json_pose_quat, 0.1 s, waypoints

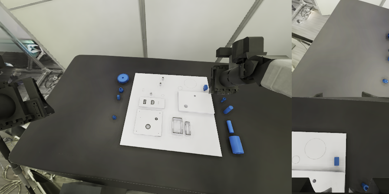R 437 -237 71, 53 0 -85, 0 -100 0, 33. L 240 348 196, 59 25 -77, 39 -92 -1, 74. Camera 123 10 512, 53 8 -84, 8 -100 -4
{"right": {"position": [0.437, -0.237, 0.071], "rotation": [0.001, -0.961, 0.000, -0.276], "gripper": 0.033}, "left": {"position": [0.240, 0.348, 0.196], "rotation": [0.071, -0.922, -0.184, -0.332], "gripper": 0.074}}

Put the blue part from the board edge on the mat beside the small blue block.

{"right": {"position": [0.456, -0.229, 0.076], "rotation": [0.001, -0.957, 0.002, -0.291]}, "left": {"rotation": [0.070, -0.923, -0.183, -0.331]}}
